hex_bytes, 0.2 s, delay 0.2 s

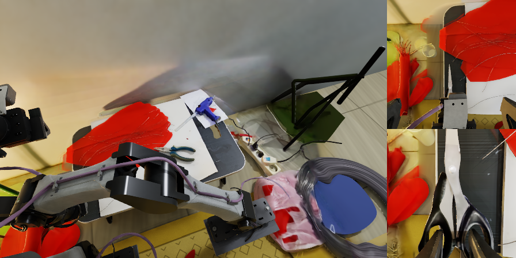R -351 642 194, -18 93 33, 93 5 37, 23. L -385 392 275, -15 88 45, 94 -2 35, 90. Camera 693, 0 80 61, 100 -1 0

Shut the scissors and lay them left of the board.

7DB8028368077E37EDFFF800800800800800800000
